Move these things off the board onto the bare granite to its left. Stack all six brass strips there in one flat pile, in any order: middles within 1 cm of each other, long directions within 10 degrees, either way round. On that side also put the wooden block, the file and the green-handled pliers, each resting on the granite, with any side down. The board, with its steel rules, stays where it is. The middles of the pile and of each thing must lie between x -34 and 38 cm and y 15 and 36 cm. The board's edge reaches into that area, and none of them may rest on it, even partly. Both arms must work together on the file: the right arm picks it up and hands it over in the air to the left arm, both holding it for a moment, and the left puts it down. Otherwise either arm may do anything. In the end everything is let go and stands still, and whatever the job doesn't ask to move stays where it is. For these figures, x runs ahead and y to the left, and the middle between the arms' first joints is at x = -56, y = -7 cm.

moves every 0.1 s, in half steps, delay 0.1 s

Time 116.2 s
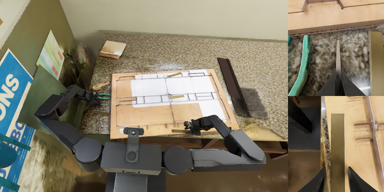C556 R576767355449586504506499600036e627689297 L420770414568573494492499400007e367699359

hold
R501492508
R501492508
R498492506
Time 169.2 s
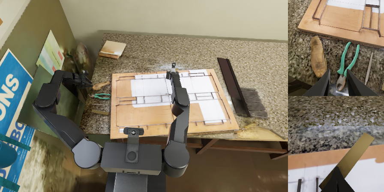C556 R565766491501562579600504496000e563711380 L408740439568570522530501405027e373681363

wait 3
R496502500
hold
hold
R496502500
hold
hold
R496502500
R500498500
R504494500498498494500
R508494501499498492500
R514494501499500492500
R516494501501502492500
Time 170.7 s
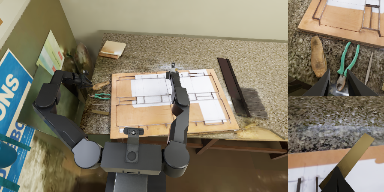C556 R565767491502562578600501498000e562710380 L408740439568570522530501405027e373681363

R518494501501502492500
R520496500501502492500
R522494500501502492500
R520496500
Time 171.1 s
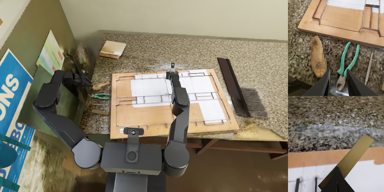C556 R565766491504561579600496498000e562710380 L408740439568570522530501405027e373681363

R516496501
R520492500
R522486502
R520482502
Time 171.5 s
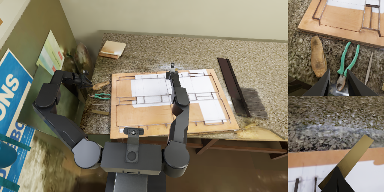C556 R565766491504562579600496499000e562710380 L408740439568570522530501405027e373681363

R522476504
R521470506
R521464508
R521450510
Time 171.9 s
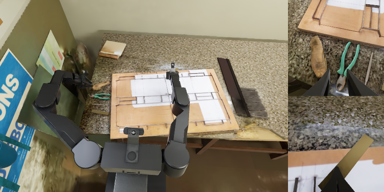C556 R566766491504563578600496498000e562710380 L408740439568570522530501405027e373681363

R521436514506504498500
R515436517506502500500
R513436517508502499500
R517440517510504499500
